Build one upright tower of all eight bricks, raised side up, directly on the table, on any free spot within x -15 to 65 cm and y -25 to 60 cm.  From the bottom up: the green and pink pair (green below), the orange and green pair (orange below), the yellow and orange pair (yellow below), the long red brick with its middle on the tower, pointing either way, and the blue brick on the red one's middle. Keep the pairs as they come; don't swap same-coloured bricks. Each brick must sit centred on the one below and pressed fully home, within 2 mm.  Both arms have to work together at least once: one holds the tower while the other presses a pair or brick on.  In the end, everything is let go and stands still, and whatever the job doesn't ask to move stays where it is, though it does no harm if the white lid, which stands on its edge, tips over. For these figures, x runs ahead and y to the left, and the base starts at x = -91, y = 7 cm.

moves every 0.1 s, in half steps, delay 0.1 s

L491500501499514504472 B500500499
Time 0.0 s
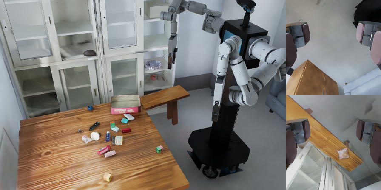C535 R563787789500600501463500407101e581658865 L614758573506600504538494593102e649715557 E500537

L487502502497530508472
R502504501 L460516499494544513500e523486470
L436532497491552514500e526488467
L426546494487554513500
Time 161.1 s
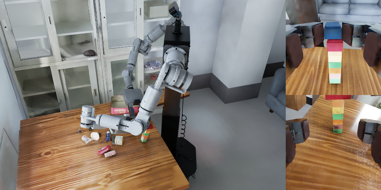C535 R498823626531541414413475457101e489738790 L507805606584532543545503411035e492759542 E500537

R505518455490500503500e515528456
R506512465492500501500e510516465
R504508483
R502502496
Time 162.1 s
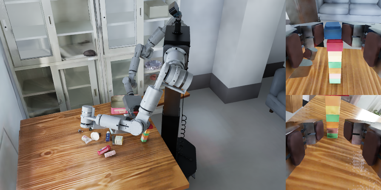C535 R500827616531536412414470458065e493745779 L507805606584532543545503411035e492759542 E500537

R521516453498498500494
R517512458
R516510464500500500506
R511508473
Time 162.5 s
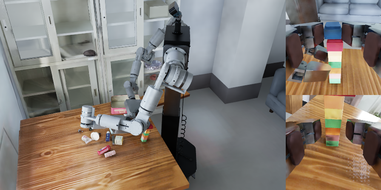C535 R503829607531535412414470458059e496748771 L507805606584532543545503411035e492759542 E500537

R508506479
R505504489
hold
hold
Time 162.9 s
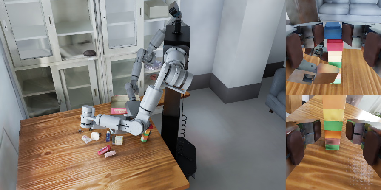C535 R504830604531535412414470458055e497749768 L507805606584532543545503411035e492759542 E500537

hold
R500500500500500500507
hold
hold
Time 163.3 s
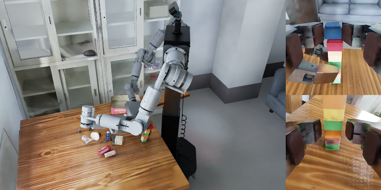C535 R504830604531535412414470458053e497749768 L507805606584532543545503411035e492759542 E500537

hold
R500500500500500500484
R500498500500500500478
hold
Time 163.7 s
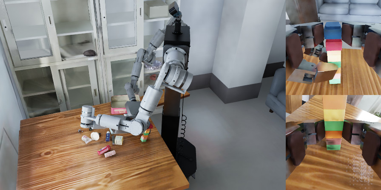C535 R504830604531535412414470458037e497749768 L507805606584532543545503411035e492759542 E500537

hold
R500500500500500500505
R500500500500500500508
hold
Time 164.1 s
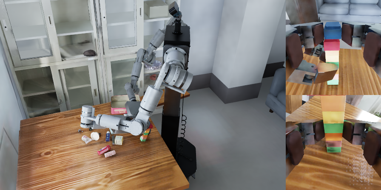C535 R504830604531535412414470458035e497749768 L507805606584532543545503411035e492759542 E500537

R500500500500500500505
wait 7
L498490500
L496480498
R500500500502500496500 L487478495
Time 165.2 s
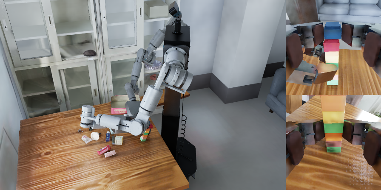C535 R504830604531535412414470458036e497749767 L507803606584532543545503411035e491758542 E500537

R500500502503500492500 L479480492502500498500
R500498502506500483500 L473486489503498494500
R502498502509500475500 L469492490505498491500
R502498502513500472500 L471498491505498491500
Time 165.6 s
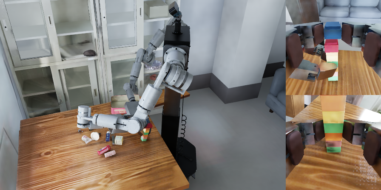C535 R505830605536535413411483457036e496747763 L502800603585528545546504411035e486754544 E500537

R502496502515500472500e496470446 L473500491503498492500
R500498502510500479500e499476454 L477500493503500492500
R502500502507498487500 L481500496503500494500
R502500502505498491500 L490498499
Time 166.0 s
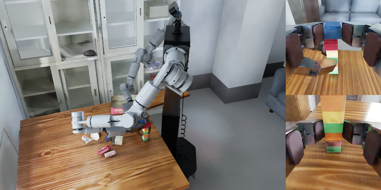C535 R505830606541535416410502456036e496743755 L497801602586521546546504411035e479749548 E500537

R502500500 L496498500
hold
hold
hold
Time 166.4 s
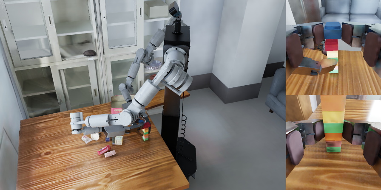C535 R505830606542535416410503456036e496742753 L497800602586521546546504411035e477748550 E500537

hold
R500502500502500500500
R500504500504500500500
hold
R500502500
R500504500
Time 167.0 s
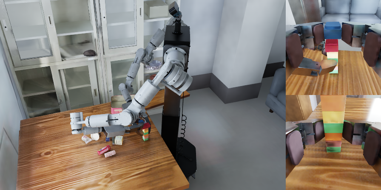C535 R505830606542536417410505456036e496742753 L497800602586521546546504411035e477748550 E500537

hold
R500502500
R500504500
hold
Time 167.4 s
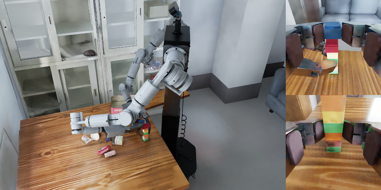C535 R505831606542536417410505457036e497742752 L497800602586521546546504411035e477748550 E500537

R500502498
R500500500
R500500500
hold
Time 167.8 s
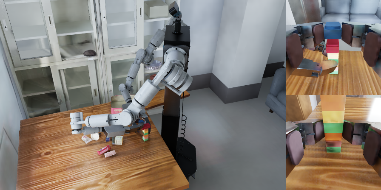C535 R505831605542536417410505456036e497743751 L497800602586521546546504411035e477748550 E500537

hold
hold
hold
L504510503
L509520509
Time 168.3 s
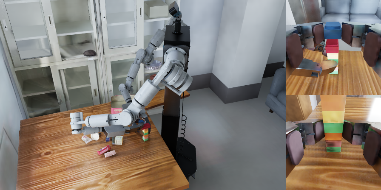C535 R505831606542536417410505456036e497743751 L497801602586521546546504411035e477749550 E500537

L518520512
L524518513
L521514508
L515510506
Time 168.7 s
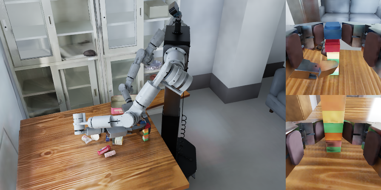C535 R505831606542536417410505456036e497743751 L501805604587521545546504411035e480752550 E500537

L509506505
L506504503
hold
hold
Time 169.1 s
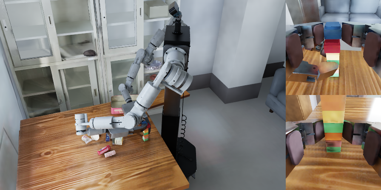C535 R505831606542536417410505456036e497743751 L502806605587521545546504411035e482753550 E500537

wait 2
L498498500
L496496500
L496498500
L500500502
L502502504
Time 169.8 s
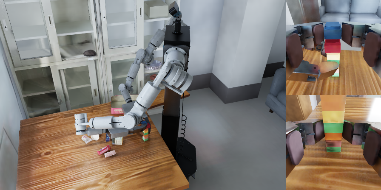C535 R505831606542536417410505456036e497743751 L502806605586521546546504411035e482753550 E500537

hold
L502502502
L504502502
hold
hold
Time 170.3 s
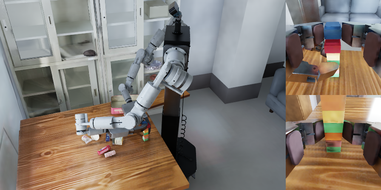C535 R505831606542536417410505456036e497743751 L503806605586521545546504411035e482754550 E500537

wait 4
L502502502
L504502503
hold
L502502502
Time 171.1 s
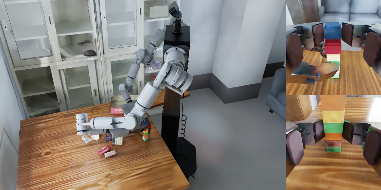C535 R505831606542536417410505456036e497743751 L503806606586521546546504411035e483754549 E500537

L502502502
L504502502
L504502500
L502502500
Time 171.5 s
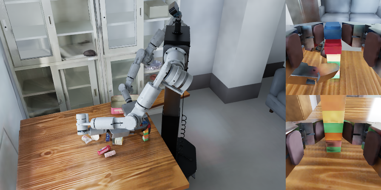C535 R505831606542536417410505456036e497743751 L504807606586521546546504411035e484755549 E500537

L500502502
L500504502
L500500500
L500500500
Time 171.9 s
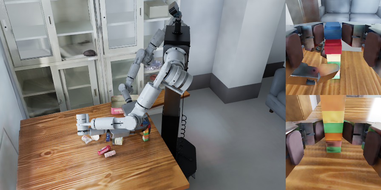C535 R505831606542536417410505456036e497743751 L504807606586521546546504411035e484755549 E500537

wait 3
L500502498
hold
L502502500
L500500500
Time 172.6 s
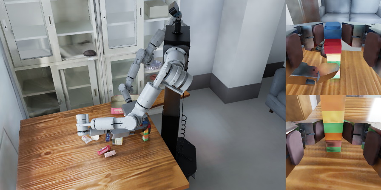C535 R505831606542536417410505456036e497743751 L504807606586521546546504411035e484755549 E500537

L500500500
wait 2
L500502500
hold
L500504500
L500504500
L500504500
L500504500
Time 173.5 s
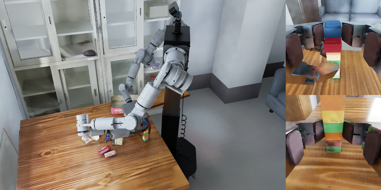C535 R505831606542536417410505456036e497743751 L504808606586521546546504411035e484755550 E500537

hold
hold
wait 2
L500500500500500500523
L500500500500500500523
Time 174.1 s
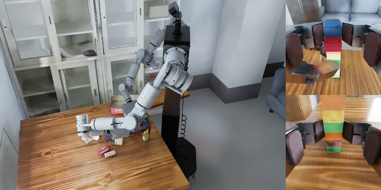C535 R505831606542536417410505456036e497743751 L504808606586521546546504411050e483755550 E500537

L500500500500500500506
hold
hold
hold
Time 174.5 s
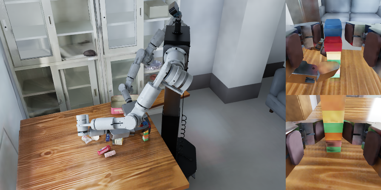C535 R505831606542536417410505456036e497743751 L504809606586521546546504411057e483755550 E500537

hold
hold
hold
hold
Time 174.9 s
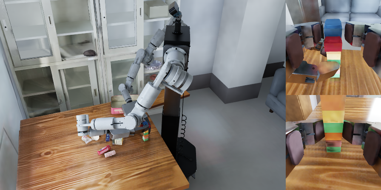C535 R505831606542536417410505456036e497743751 L504809606586521546546504411055e483755550 E500537

hold
hold
hold
hold
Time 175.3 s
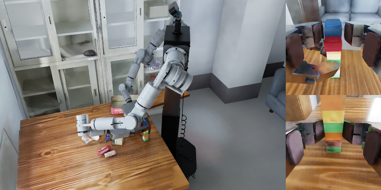C535 R505831606542536417410505456036e497743751 L504809606586521546546504411054e483755550 E500537

hold
hold
hold
hold
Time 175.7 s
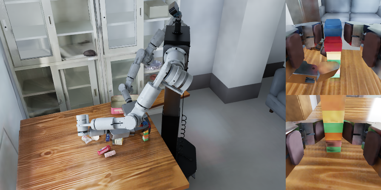C535 R505831606542536417410505456036e497743751 L504809606586521546546504411056e483755550 E500537

hold
hold
hold
hold
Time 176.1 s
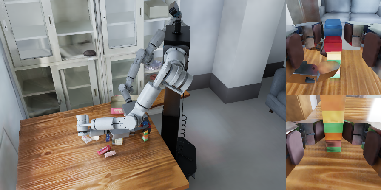C535 R505831606542536417410505456036e497743751 L504809606586521546546504411056e483755550 E500537

hold
hold
hold
hold
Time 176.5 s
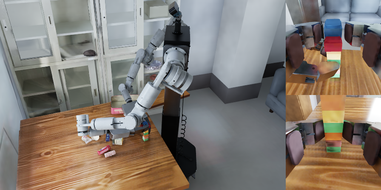C535 R505831606542536417410505456036e497743751 L504809606586521546546504411055e483755550 E500537

hold
hold
hold
hold
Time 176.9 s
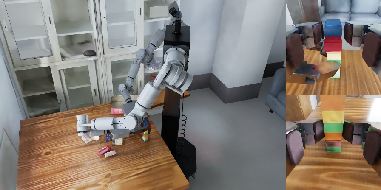C535 R505831606542536417410505456036e497743751 L504809606586521546546504411054e483755550 E500537

hold
hold
hold
hold
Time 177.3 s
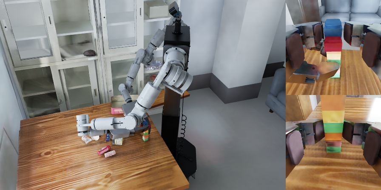C535 R505831606542536417410505456036e497743751 L504809606586521546546504411056e483755550 E500537

hold
hold
hold
hold
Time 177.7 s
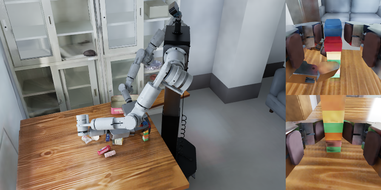C535 R505831606542536417410505456036e497743751 L504809606586521546546504411057e483755550 E500537

hold
hold
hold
hold
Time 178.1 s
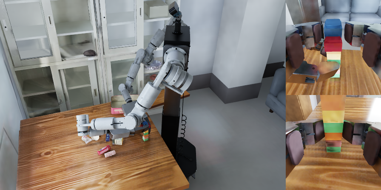C535 R505831606542536417410505456036e497743751 L504809606586521546546504411056e483755550 E500537

L500494500
L500490500
L502482500
L502476500
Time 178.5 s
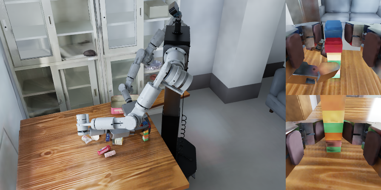C535 R505831606542536417410505456036e497743751 L504807606586521546546504411054e484755549 E500537

L504470500
L504464502
L504470502
L504476502
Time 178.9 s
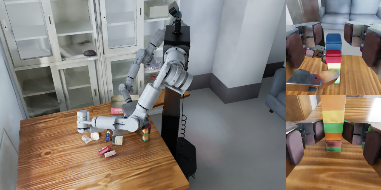C535 R505831606542536417410505456036e497743751 L505800607586521546546504411054e487756547 E500537

L502488500
hold
hold
hold
